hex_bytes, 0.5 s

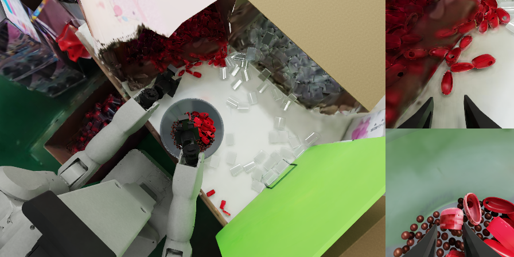R -49 1185 149, -19 72 67, 97 4 23, 30. L -84 1174 360, 47 64 61, 80 0 -60, 36. Camera 1225, -1 99 11, 100 1 0

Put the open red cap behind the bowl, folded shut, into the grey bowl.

8417E36FC7F98007FCA897E57E48F280C7A37FE96B
